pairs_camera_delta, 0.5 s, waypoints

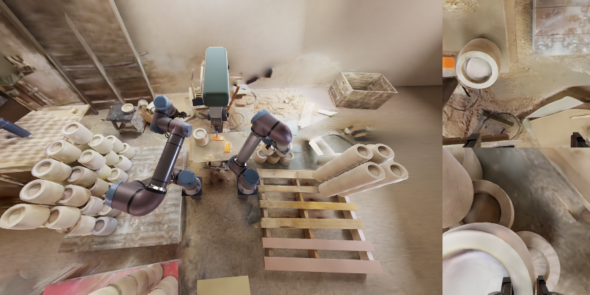R 483 -2 1471, 0 51 86, -70 61 -37, 28. L -316 -219 1040, -3 3 100, -100 0 -3, 88. Camera 1534, 0 -51 -86

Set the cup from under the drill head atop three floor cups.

R: position x=+6 y=+1 z=+4 rotation rx=+0.1 ry=+0.1 rz=+0.0 grip=-28
